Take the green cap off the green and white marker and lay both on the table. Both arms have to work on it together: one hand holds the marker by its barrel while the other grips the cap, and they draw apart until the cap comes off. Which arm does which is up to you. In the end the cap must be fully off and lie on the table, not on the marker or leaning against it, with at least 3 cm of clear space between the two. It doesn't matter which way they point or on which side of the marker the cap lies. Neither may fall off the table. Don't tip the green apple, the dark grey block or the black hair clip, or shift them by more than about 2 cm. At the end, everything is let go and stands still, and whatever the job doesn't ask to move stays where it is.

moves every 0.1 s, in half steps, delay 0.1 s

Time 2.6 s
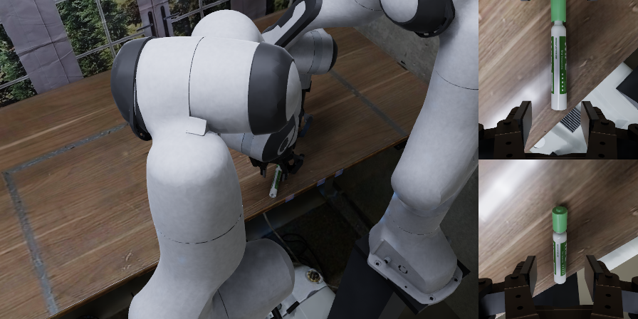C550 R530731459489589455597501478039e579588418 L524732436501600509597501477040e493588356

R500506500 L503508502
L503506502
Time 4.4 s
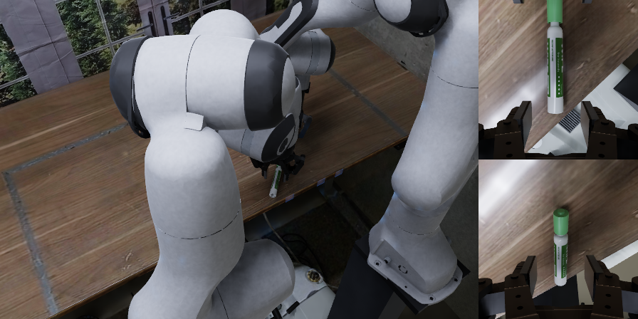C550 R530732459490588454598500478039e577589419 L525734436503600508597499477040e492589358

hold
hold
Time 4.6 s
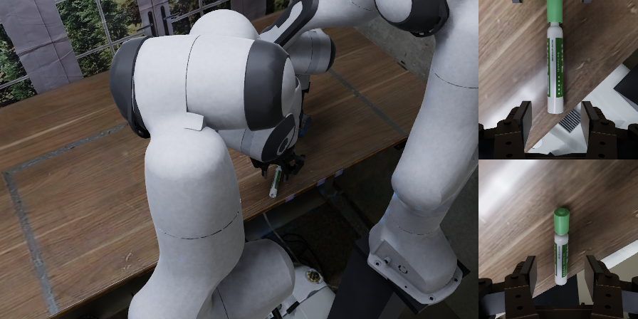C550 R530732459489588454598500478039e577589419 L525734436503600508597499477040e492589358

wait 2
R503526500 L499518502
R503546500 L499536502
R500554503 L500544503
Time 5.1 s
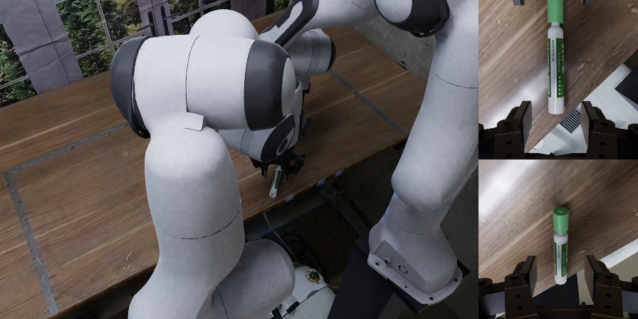C550 R530732459489588454597500477039e577589419 L525734437501600509597501477040e492589359

R501564506 L504556501
R500566507 L507562500496498495500
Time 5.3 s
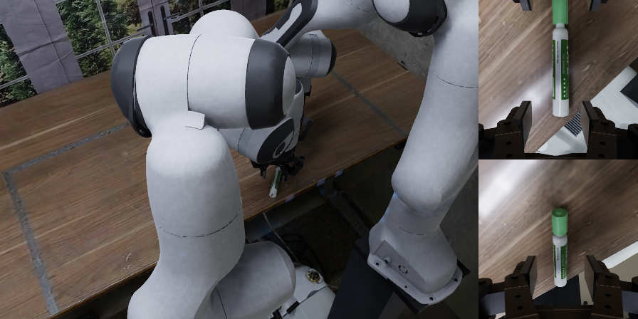C550 R530735458488588454597501477039e576589420 L524735437500599510597503477040e492590360

R497562508 L506560502495498494500
R494554508 L507556505495498494500
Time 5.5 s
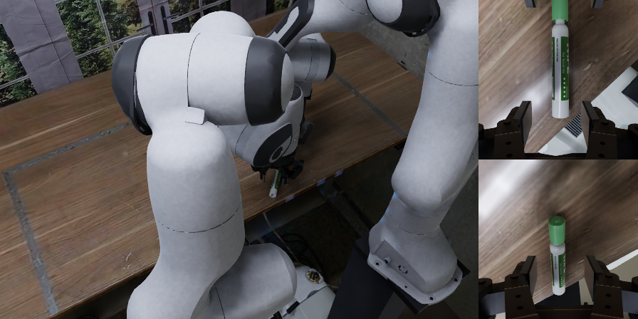C550 R531738458488588454597501476039e575590421 L524738436500599510597503477040e492591362

R490548510 L507548507496500495500
R489544512 L506544509
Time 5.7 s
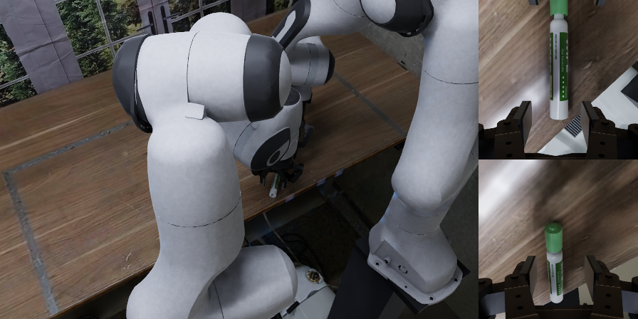C550 R532740458489588454597500477039e573591423 L524741436500600510597502477040e491592364

R488536514 L506536509
R488536514 L506534509
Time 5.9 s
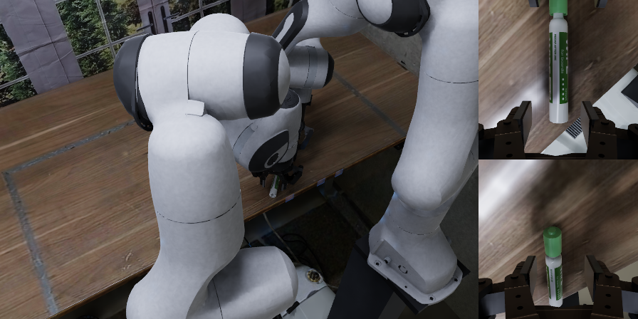C550 R532742457489588454597500477039e572592424 L524742436501599510597502477040e491593366

R487536515 L506534509
R487536515 L504534508
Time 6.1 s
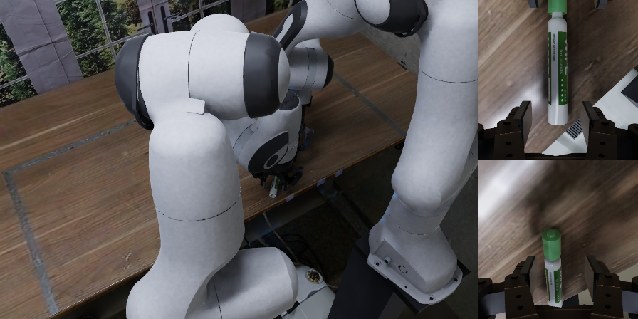C550 R532743457489588454597500477039e571592424 L524743436501599510597502477040e491594367

R487536515 L504534508
R487532515 L504530508
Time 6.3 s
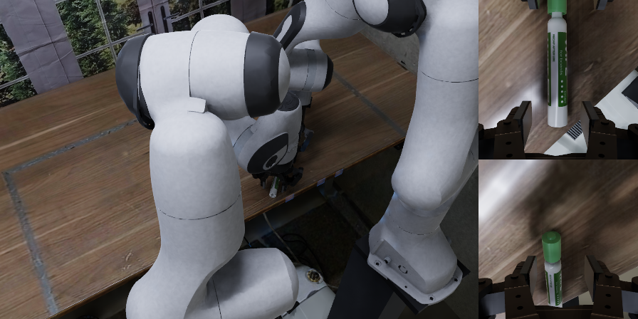C550 R532744457489588454597500477039e571593424 L524744436501599510597502477040e491594368

R486528517 L504528508
R486524517 L503524510
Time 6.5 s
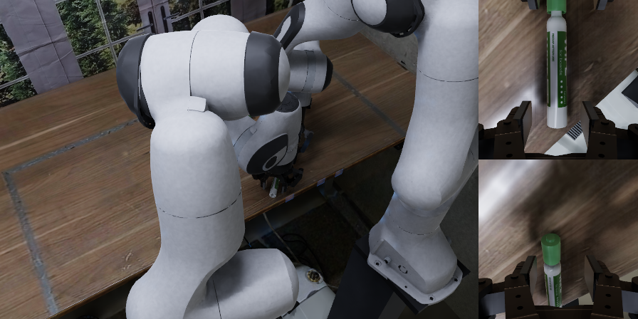C550 R532744457489588454597500477039e570593425 L525745436501600510597502477040e491595368

R486524517 L501522508
R488522514 L501522508
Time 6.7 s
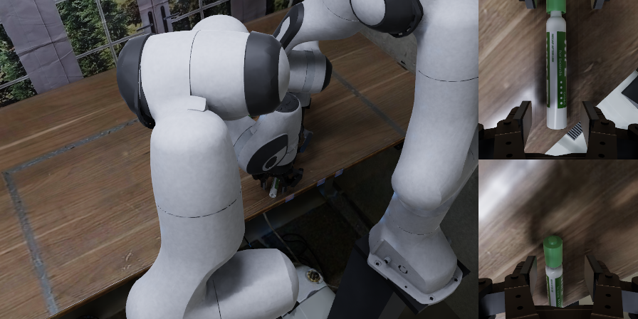C550 R531745458489588454597500477039e570593425 L525745436501600510597502477040e491595369

R493518510 L503522507
R500510507 L503520507
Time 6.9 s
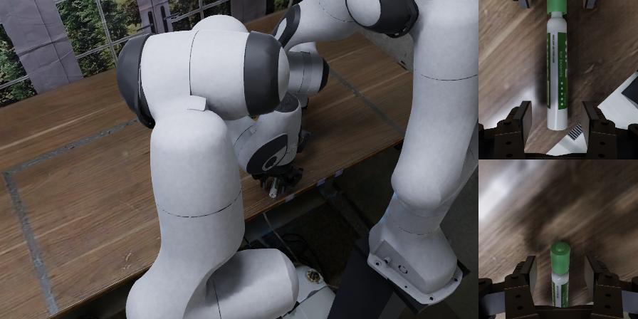C550 R530747459489588454598500478039e568595427 L524745436501600510597501477040e491595369

R502502504 L504516505
R502496501 L502510504
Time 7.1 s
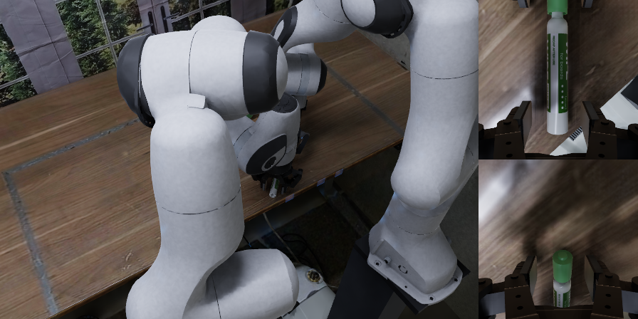C550 R530748459490588454598500478039e567596428 L525747436502600509597500478040e491596371

R501492498
R501494498
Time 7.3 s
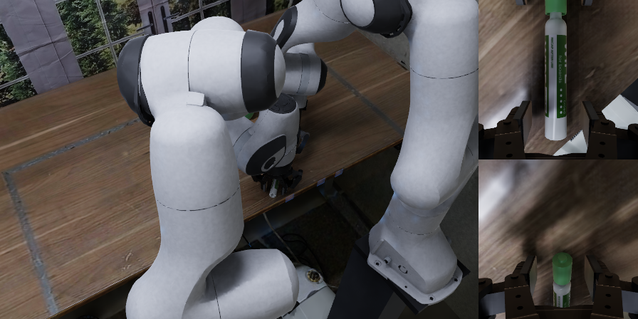C550 R530748460490588454598500478039e567596428 L525748437502600508598500478040e490597372

R500494497 L498494499
R500494497 L498492499
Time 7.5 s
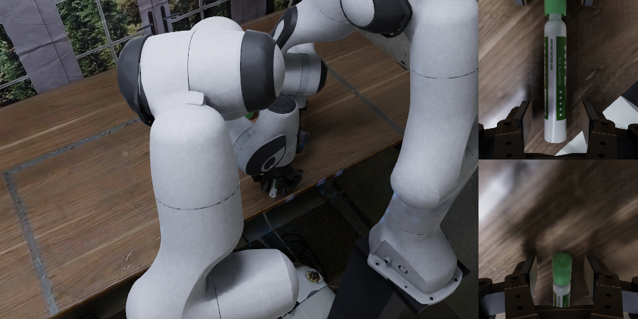C550 R530748460490588454598500478039e567596428 L525748437503600508598499478040e490598373

R500494497 L497494498
R500494497 L497494498
R501494498 L497494498
R501494498 L497494498
R502494497 L497494498
R502496497 L497494498
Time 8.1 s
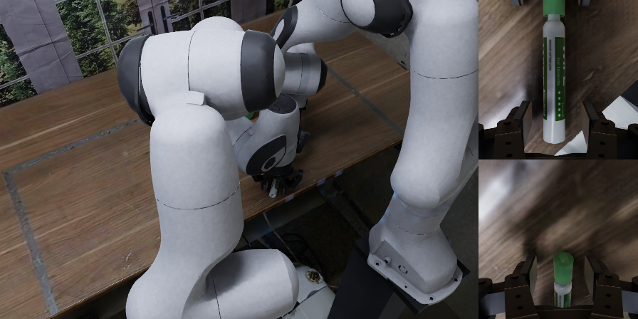C550 R530748460489588454598500478039e567596428 L525748437503600508597499478040e490598373

R503498495 L497494498
R505498493 L497494498
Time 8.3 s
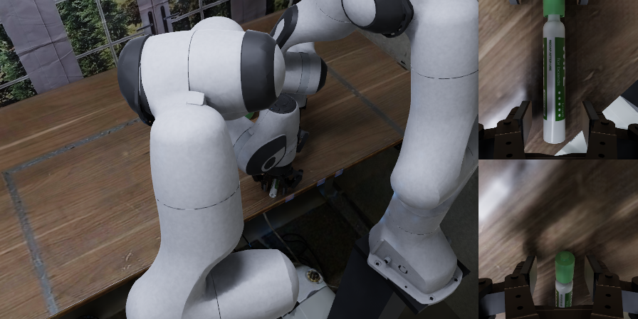C550 R530748460489588454598501478039e568595428 L525748437503600508597499478040e490597373

R505500493 L497496498
R505500493 L496498495
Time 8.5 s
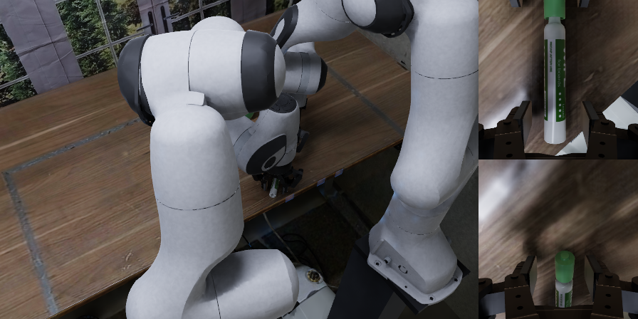C550 R530748460489588454598501478039e568595428 L525748437502600509597500478040e490597372

R502500497 L497500493
L497500493
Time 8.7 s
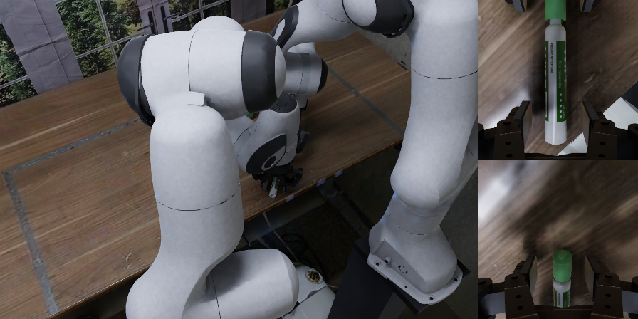C550 R530748459489588454598500478039e568595428 L525748438502600509597500478040e490597372

L497500493
L498500496
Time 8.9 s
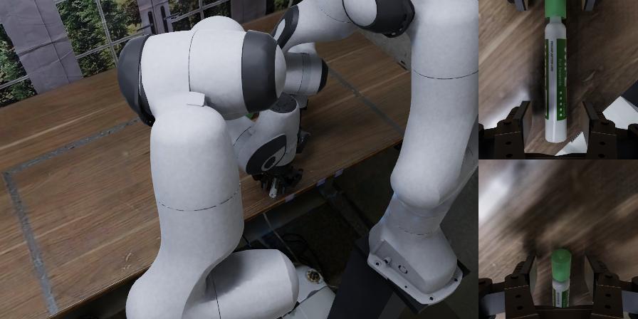C550 R530748459489588454598500478039e568595428 L525748437502600509597500478040e490597372

hold
hold
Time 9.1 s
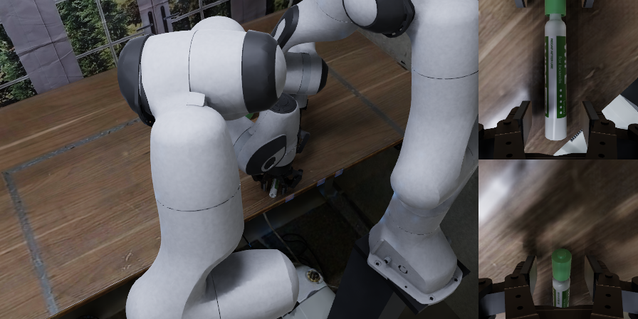C550 R530747459489588454598500478039e568595428 L525748437502600509597500478040e490597372

hold
hold
R500500500501500498460 L500500500497500500460
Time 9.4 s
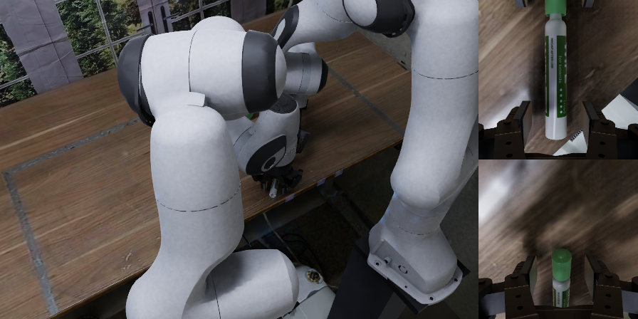C550 R530747459489588454598500478039e568595428 L525748437502600509597500478040e491597372

R500500500501500498460 L500500500497500500460
R500500500501500498461 L500500500500500500462
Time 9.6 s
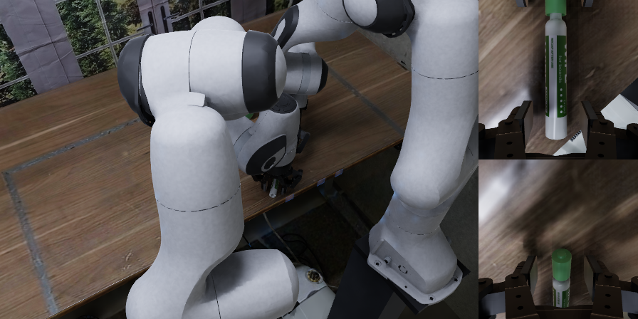C550 R530747459489588454598500478031e568595428 L525748437502600509597500477031e491597372

R500500500501500498477 L502500501500498500477
R500500500501500498485 L502500501498498499483
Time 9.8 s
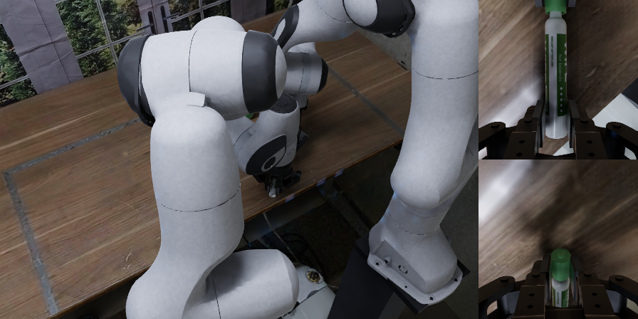C550 R530747459489588454598501478015e568595427 L525748437502600509597500477017e491597372

R500500500500500497485 L502500501498498499483
R500500500500500497485 L502500501498498499483
hold
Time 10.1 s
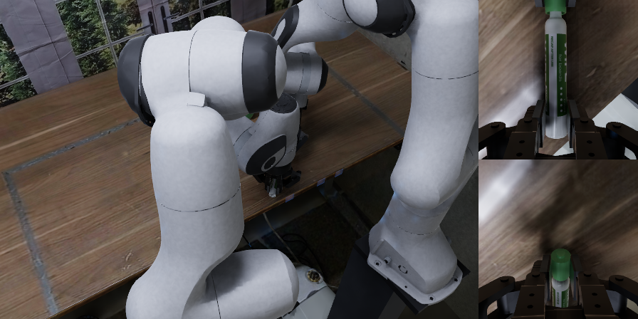C550 R530747459489588454597500478015e568595427 L525748437502600509597500477017e491597372

hold
hold
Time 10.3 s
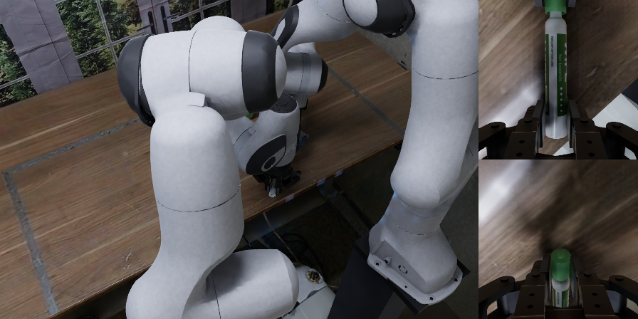C550 R530747459489588454597500478015e568595427 L525748437502600508597500478017e490597372

hold
R502492501 L500492503
